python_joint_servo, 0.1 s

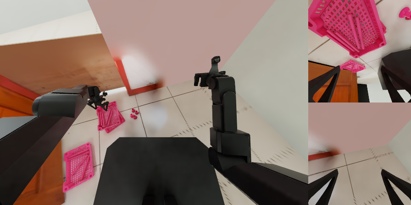R joints -12 10 -2 -106 -3 2 62, 607 -273 455, 83 -9 -55, -2 -99 14, 99. L joints 50 -25 -9 2 5 -38 -75, 521 448 196, -42 0 -91, -21 -97 10, 94. Torso joints 297. Base. Camera 220 25 819, 50 0 -87, 0 -100 0
right.servo_j([-0.212, 0.182, -0.036, -1.858, -0.056, 0.033, 1.086])
right.gripper.move(0.099)
left.servo_j([0.870, -0.435, -0.148, 0.032, 0.096, -0.655, -1.301])
left.gripper.move(0.094)
torso.move(0.297)
base.move(0.000, 0.000, 0.000)

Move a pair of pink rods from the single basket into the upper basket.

right.servo_j([-0.223, 0.184, -0.036, -1.869, -0.059, 0.033, 1.113])
left.servo_j([0.870, -0.447, -0.156, 0.032, 0.096, -0.668, -1.255])
left.gripper.move(0.093)
torso.move(0.298)
